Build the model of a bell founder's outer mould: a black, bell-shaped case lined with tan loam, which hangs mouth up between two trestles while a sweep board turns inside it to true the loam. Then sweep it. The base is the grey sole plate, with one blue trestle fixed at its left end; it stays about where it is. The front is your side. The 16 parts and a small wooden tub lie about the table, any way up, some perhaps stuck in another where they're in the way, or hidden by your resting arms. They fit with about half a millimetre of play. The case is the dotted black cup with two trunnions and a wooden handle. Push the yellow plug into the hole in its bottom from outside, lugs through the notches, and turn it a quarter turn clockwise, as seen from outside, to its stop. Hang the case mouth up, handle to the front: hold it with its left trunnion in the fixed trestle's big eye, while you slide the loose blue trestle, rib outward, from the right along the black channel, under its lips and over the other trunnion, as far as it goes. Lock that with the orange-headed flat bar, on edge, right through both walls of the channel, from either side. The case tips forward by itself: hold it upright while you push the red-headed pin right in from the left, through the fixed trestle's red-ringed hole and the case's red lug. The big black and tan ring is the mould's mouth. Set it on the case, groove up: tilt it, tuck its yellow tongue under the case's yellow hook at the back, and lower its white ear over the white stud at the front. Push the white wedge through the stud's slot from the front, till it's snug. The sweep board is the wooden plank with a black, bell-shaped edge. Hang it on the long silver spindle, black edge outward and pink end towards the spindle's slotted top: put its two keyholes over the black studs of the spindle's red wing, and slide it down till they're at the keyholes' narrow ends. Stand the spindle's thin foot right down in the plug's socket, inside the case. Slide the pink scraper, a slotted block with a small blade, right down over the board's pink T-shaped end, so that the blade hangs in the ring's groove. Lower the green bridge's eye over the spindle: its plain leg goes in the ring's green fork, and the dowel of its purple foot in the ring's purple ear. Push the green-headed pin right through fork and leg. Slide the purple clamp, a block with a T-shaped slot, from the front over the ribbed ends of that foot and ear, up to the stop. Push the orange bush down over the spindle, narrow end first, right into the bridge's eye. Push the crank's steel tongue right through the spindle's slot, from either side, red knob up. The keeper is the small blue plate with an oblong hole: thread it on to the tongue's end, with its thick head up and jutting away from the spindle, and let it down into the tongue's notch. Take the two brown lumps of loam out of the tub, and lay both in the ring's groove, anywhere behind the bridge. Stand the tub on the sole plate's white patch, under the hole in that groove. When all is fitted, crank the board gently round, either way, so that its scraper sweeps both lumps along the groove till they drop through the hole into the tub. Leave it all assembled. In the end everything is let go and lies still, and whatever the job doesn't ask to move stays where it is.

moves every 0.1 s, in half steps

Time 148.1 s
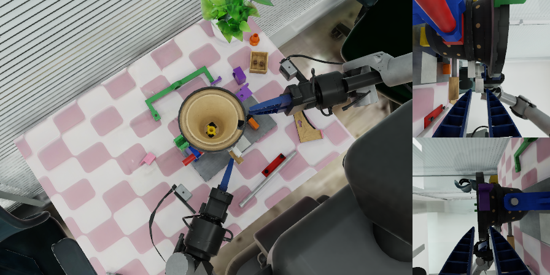C576 R525742329403502476502600501024e629686338 L513750297534500594501400499023e513714183

L495500490
hold
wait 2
R504506493509496502506
R508514485519492503506
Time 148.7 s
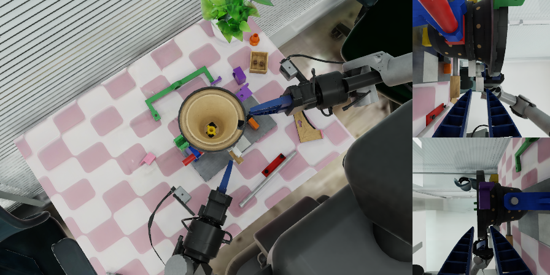C576 R526743328404502474501600506028e628686338 L513750297534500594501400499023e512713182

R511526473534482510500
R515536460547474513500
R516542458550472513500
R518540457553472513500
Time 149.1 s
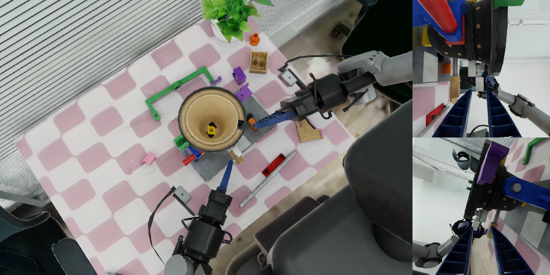C576 R530751320410506458488591539030e624689338 L513750297534500594501400499023e512713182

R518542457555472514500
R516542455555472514500
R516542455553472513500
R518540454552470514500
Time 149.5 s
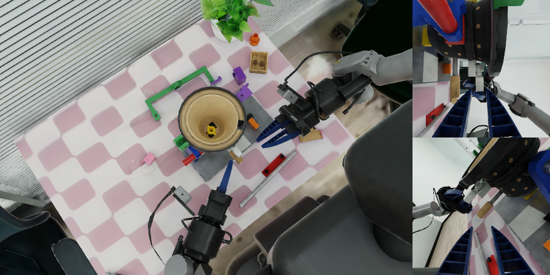C576 R534760310419517444468567567030e623690338 L513750297534500594501400499023e512713182

R518538454553470516500
R516540455555472514500
R518538454553470513500
R519536452553470513500
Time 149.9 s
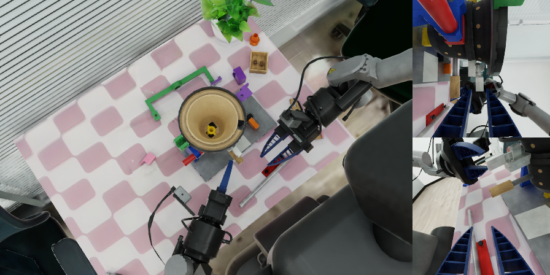C576 R538769301430534438446532578030e624688339 L513750297534500594501400499023e512713182

R518534454552472514500e517492499
R519534455549472515500e518494498
R511524467536480511500
R509514475523488507500
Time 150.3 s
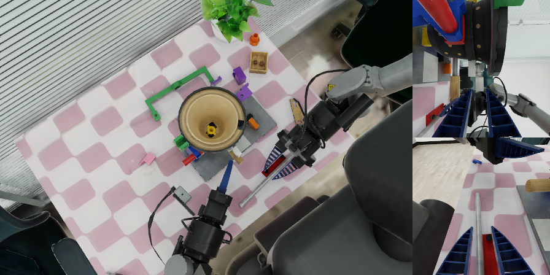C576 R541776294437548440432502573030e626686339 L513750297534500594501400499023e512713182

R505506488510494504500
R503502494
hold
hold
R488512486
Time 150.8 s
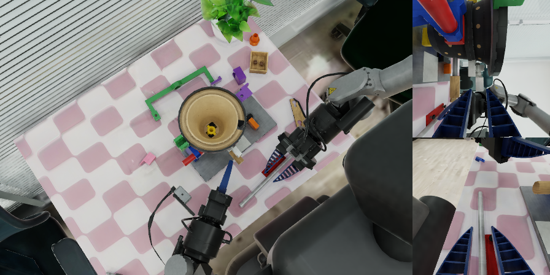C576 R541777292437549440431499572030e626687339 L513750297534500594501400499023e512713182

R476526476501500499500
R473526473
R478520477
R482514484
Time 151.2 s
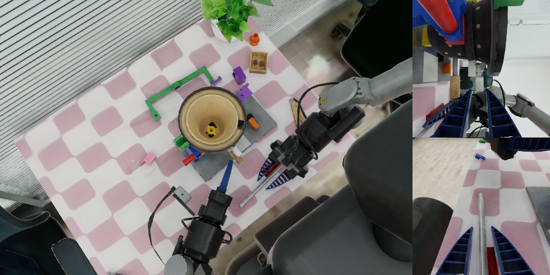C576 R537781287437550440431500572030e622691337 L513750297534500594501400499023e512713182

R485512487
R490510491
R493506493
R497504497500500500470
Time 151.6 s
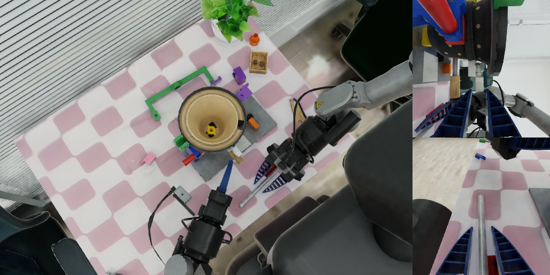C576 R535782286437550440431500572023e620693336 L513750297534500594501400499023e512713182

R500502500500500500470
R500500500500500500484
R500500500500500500489
R500500500500500500489
R499500499500500500489
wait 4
R500492500 L500500500500500500508
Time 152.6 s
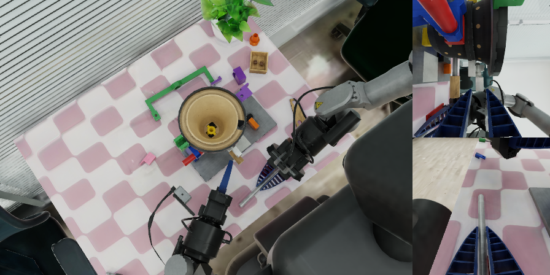C576 R535782286437550440431500572012e620692337 L513750297534500594501400499024e512713182

R500484500 L500500500500500500508
R498460509502498507490 L500500500500500500505
R494440516505498512490
R486416533513496531490 L501482499497502492500
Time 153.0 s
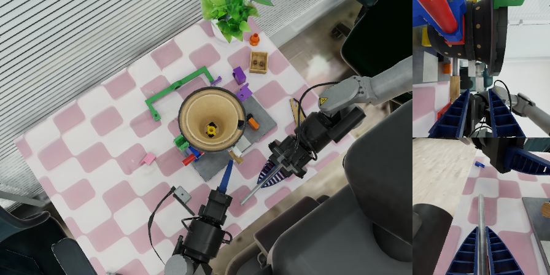C576 R534773288435547441430492571012e624688338 L513749297535500594499400500030e511713182

R481400548518494546490 L501464499492504482500
R480394558520498550490 L501428499483508468500
R479392562521502551490 L504402498477510457500
R479390562522504553490 L507386498475514453500
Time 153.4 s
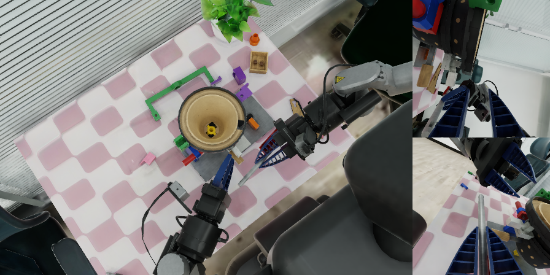C576 R529752299422529445438456565012e636685335 L512733297540502592473405514030e501706175

R481390563525506553490 L507384495473514449500
R479396565529508548490 L506382497475514450500e417442484
R479400568531512547490 L507384498475516450500e423444495
R477404573533514546490 L509406519476514452500
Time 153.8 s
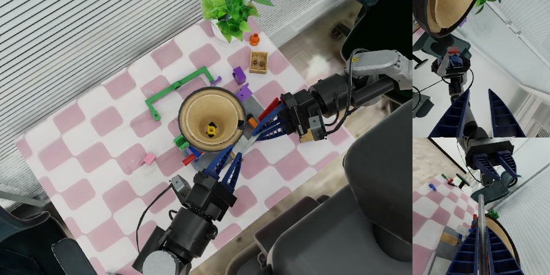C576 R525731312412511455463424553012e643686330 L513710297550502587441428536030e484695174

R474410579535518548490 L516428539476514452500
R472408585538522545490e507534466 L526462567475514450500
R472412588539526541490 L531486588475514450500
R472410588542528540490 L533498597473514449500
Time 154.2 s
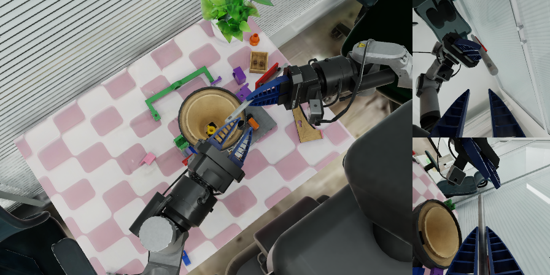C576 R519713329405493470497405531012e643692324 L518703312558498582423464553030e471696190

R473416586540530536490 L535498599475514450500
R472440593538532529490 L522498595475514450500
R470460599539532525490 L509498592473512449500
R467478605538532521490 L473500583473512449500
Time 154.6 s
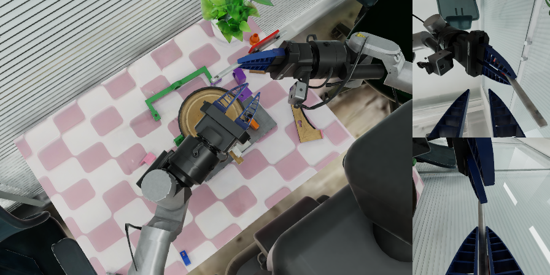C576 R513703348403480487520402499012e637700320 L521702331563490577423506564030e468701212

R467486605536532519490 L447500573475514447500e510514584
R476494581525524514490 L424502569473512449500e511508580
R483494555515516511490 L419498569475510450500
R491494527509508505490 L418498566475508453500
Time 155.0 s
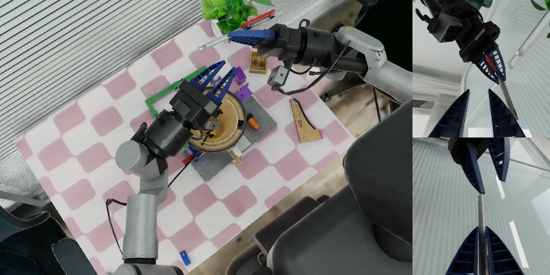C576 R508702362404473498527406479012e626706319 L506702344564480574440546565030e470702229

R498496509 L427498563476510454500
R501496501 L450502544483508468500e522494571
L470502530489504482500e522500547
Re494506492 L482498514495500490500
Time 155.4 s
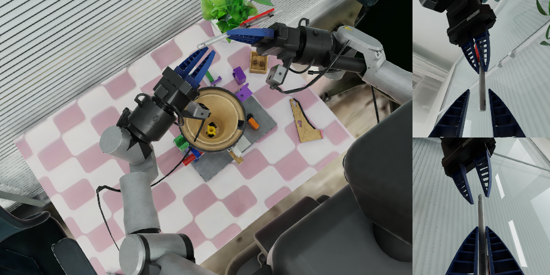C576 R508702363404473498527406478012e625706319 L497702352563474573454564562030e473701242

Re494506492 L493498505
R503494503
hold
hold
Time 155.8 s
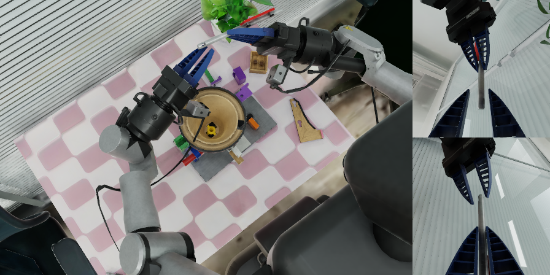C576 R508701363404473498527406478012e625707318 L497701353563474573455564562030e473701243

hold
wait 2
L508498512501500501500
L518494525504498501500
L521492524
